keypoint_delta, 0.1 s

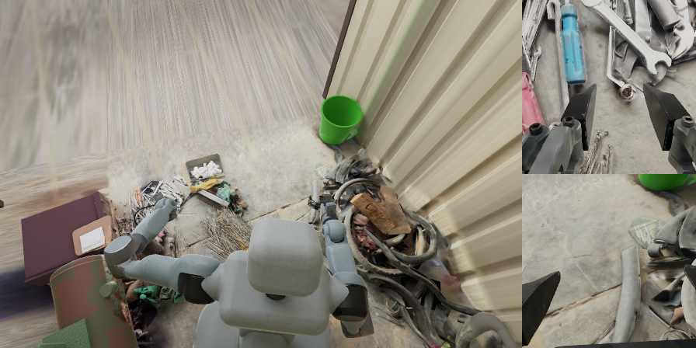R 340 1392 635, -1 57 82, 100 -2 3, 101. L -470 1538 594, -23 92 31, 81 0 59, 39. Camera 1625, 2 88 48, 100 -2 0

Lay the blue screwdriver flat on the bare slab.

L476506508499499501495499493
